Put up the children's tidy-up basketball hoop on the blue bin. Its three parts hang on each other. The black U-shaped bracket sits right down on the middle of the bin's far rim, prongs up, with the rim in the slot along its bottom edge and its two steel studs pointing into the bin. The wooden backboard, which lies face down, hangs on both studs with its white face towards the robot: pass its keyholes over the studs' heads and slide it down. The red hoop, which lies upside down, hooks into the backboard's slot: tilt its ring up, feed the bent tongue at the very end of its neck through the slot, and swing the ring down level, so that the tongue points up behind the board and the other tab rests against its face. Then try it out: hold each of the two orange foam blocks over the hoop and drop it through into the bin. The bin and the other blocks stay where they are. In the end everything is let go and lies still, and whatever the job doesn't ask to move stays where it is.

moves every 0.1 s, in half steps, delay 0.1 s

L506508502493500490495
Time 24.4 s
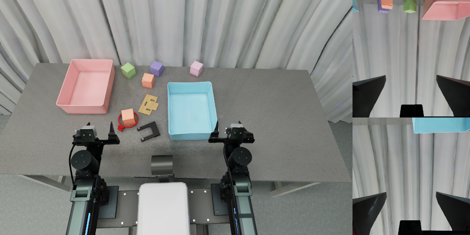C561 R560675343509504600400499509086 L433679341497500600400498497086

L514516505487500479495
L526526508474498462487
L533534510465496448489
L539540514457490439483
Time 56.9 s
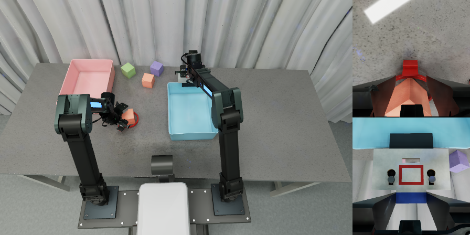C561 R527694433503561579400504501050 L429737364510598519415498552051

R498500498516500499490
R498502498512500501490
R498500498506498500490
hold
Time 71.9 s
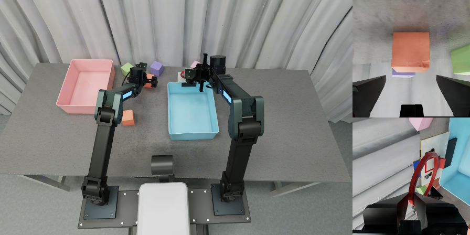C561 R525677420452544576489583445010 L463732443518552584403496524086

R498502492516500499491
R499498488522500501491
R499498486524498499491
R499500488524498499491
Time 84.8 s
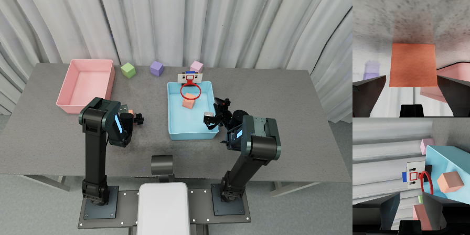C561 R550688380463513592497599485038 L442739383482551584402497481086

L502512504
L502514504
L502516504
L502510502
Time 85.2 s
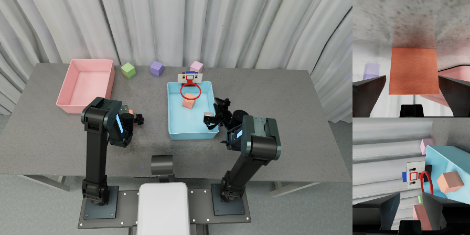C561 R550688380463513592497599485038 L442742383482551584402497481086

L502504502
L502502500500504500460
L502504500500504502460
L502504498498504502460
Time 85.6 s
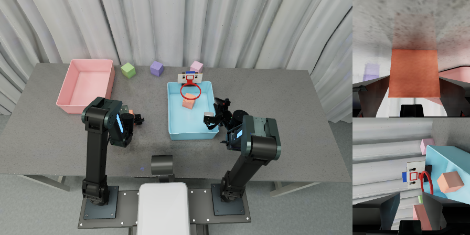C561 R550688380463513592497599485038 L442742384482551584402497481063

L502504498498502502460
L500504498498502500460
L500504498498502500460
L500504498
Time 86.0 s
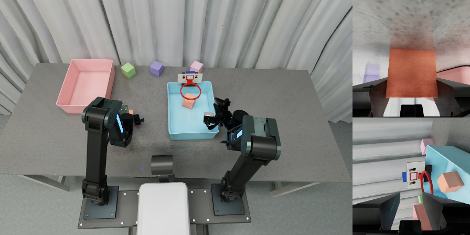C561 R550688380463513592497599485038 L442742384483551584402497482054

L500504498
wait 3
L500482498
L500464500
L519432509
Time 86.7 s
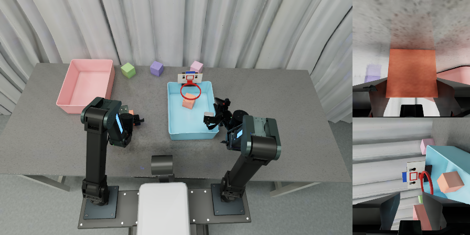C561 R550688380463513592497599485038 L443741383483552584402496483054

L539412516
L569408524502506500490
L586414529502512500490
L604424532500522500490
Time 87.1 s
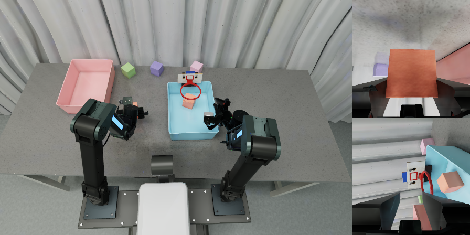C561 R550688380463513592497599485038 L452725387487551585401496487054

L612432535500530500490
L618442537500536500490
L622448537500536500490
L624452539500536500490
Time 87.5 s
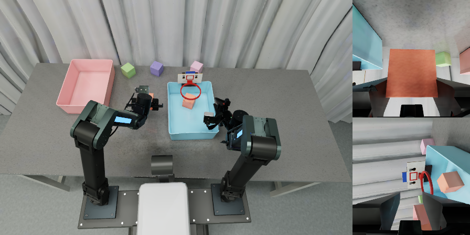C561 R550688380463513592497599485038 L473713393504551586400496507054

L626460537500536500490
L628468538500536500490
L630472538502538500490
L626480539502526500490
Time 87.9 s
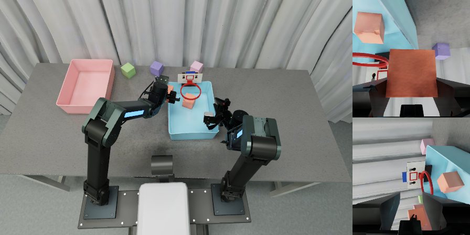C561 R550688380463513592497599485038 L497706400524552582405496531054

L624486539502516500490
L604498532500506500490
L583506527
L553508521
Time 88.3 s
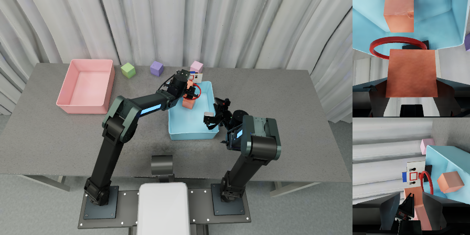C561 R550688380463513592497599485038 L519706406534552578410495542054

L533504516
L515496513
L505492510504496496490
L504490508504496496490
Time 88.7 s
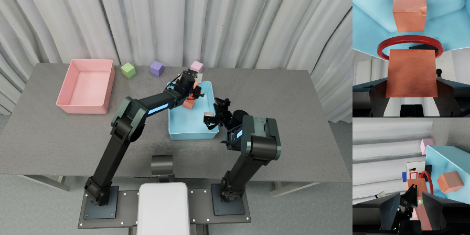C561 R550688380463513592497599485038 L525708408533553578409495542054

L504490506504498496490
L504490506
L504488506
L504490504
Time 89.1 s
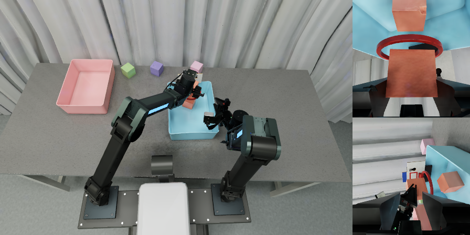C561 R550688380463513592497599485038 L525708409533552579409495541054

L502494504
L502494502
hold
hold
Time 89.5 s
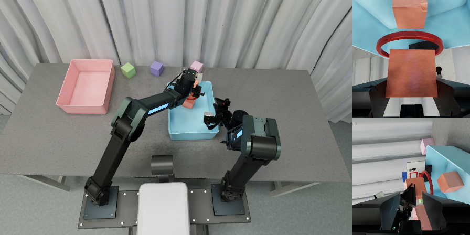C561 R550688380463513592497599485038 L525707409533551579409495541054

hold
L500500500500500500533
L500500500500500500533
L500500500500500500526
L500500500500500500507
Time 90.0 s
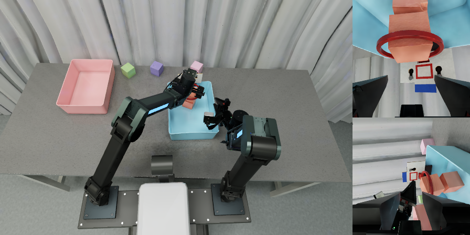C561 R550688380463513592497599485038 L525707409533551579409495541082

hold
hold
hold
L494486496
L489470489
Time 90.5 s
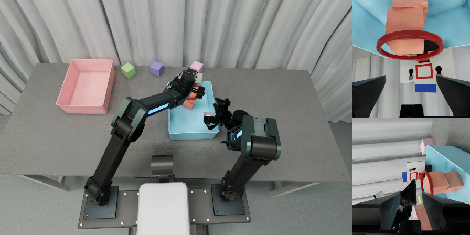C561 R550688380463513592497599485038 L525707409533551579409496541086

L461470488500494500500
L439480488500490500500
L434492494498490502500
L452494499500492500500
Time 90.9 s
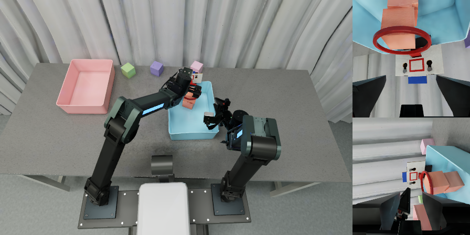C561 R550688380463513592497599485038 L518702407530551580408496538086

L464494498
L468498494500496500500
L472496494
L474496498
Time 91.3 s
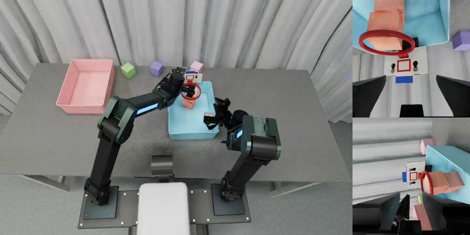C561 R550688380463513592497599485038 L511701406527551582406495534086

L480498499500498500500
L484498497
L484498497
L484496497500500500500
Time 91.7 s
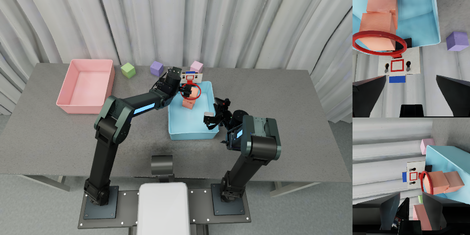C561 R550688380463513592497599485038 L508701406525551582405495532086

L482496497
L488498497
L494498498
hold
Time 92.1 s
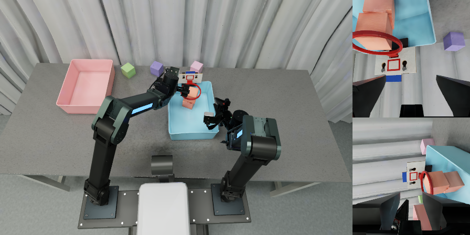C561 R550688380463513592497599485038 L505701406525551582405496531086

hold
hold
hold
hold
hold
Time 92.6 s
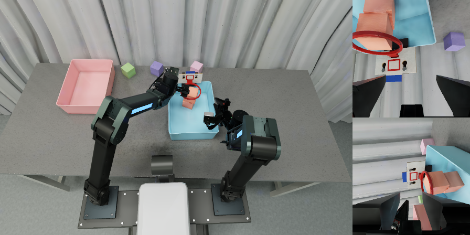C561 R550688380463513592497599485038 L505701406525551582405496531086

hold
hold
hold
hold
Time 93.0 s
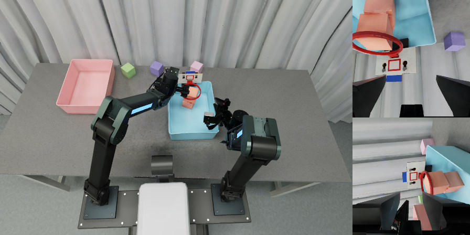C561 R550688380463513592497599485038 L505701406525551582405496532086

hold
hold
hold
hold
